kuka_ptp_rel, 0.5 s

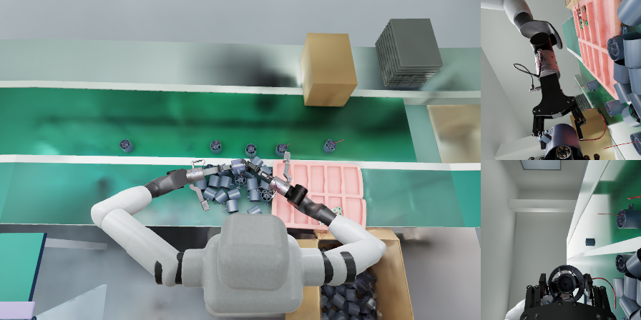R joints 12 44 -53 -102 124 8 15, 399 16 215, 54 84 0, 0 0 -100, 58. L joints -66 54 114 -86 51 -14 52, 393 59 213, 21 -98 0, 25 6 -97, 23. Camera 32 29 1347, 32 0 -95, 0 -100 -1

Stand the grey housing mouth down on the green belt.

R: PTP_REL {A1 -0.04, A2 0.02, A3 0.00, A4 -0.05, A5 0.11, A6 -0.30, A7 -0.15}
R: GRIP(12.2)
L: PTP_REL {A1 -0.02, A2 0.02, A3 -0.04, A4 -0.02, A5 -0.05, A6 -0.01, A7 0.01}
L: GRIP(0.0)
